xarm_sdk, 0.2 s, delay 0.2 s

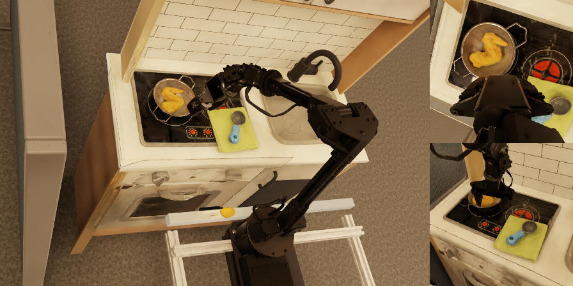R 296 67 60, 11 20 -97, 35 -92 -15, 50. Camera -208 498 864, 41 -44 -80, -19 -90 40
arm.set_servo_cartesian([296.0, 66.8, 60.4, -171.0, -10.1, 19.4])
arm.set_gripper_position(763)

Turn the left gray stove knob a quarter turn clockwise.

arm.set_servo_cartesian([240.5, 98.6, 71.8, -196.5, 1.6, 60.3])
arm.set_gripper_position(771)
